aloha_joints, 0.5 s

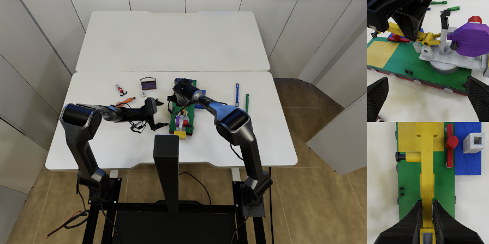R joints 41 126 -103 -14 60 52, 394 -16 114, 32 -2 -95, -7 -100 0, 12. L joints -14 105 -41 71 -43 -16, 338 79 102, 37 -77 -52, -93 -29 -23, 99. Camera -198 -17 968, 50 0 -87, 3 -100 2
[-0.252, 1.839, -0.720, 1.245, -0.754, -0.284, 1.00, 0.708, 2.192, -1.789, -0.252, 1.055, 0.902, 0.12]

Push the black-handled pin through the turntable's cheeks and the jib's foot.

[-0.252, 1.839, -0.720, 1.245, -0.755, -0.284, 1.00, 0.713, 2.205, -1.763, -0.261, 1.017, 0.926, 0.00]
